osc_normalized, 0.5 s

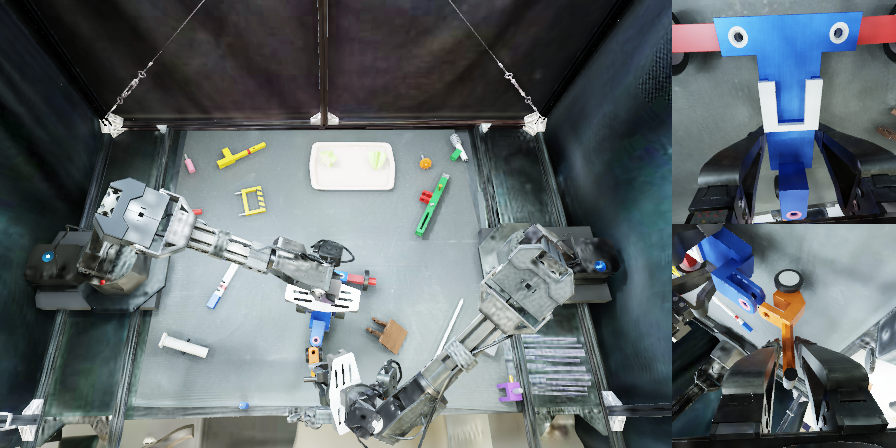R -237 23 85, 47 51 -72, -81 -5 -58, 11. L -104 8 32, 1 0 -100, -17 -99 0, 44. Camera -319 -5 974, 41 -2 -91, -2 -100 2

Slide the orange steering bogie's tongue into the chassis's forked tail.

[0.030, -0.004, 0.001, 0.000, 0.000, 0.000, 1.00, 0.002, -0.003, -0.002, 0.000, 0.000, 0.000, 1.00]
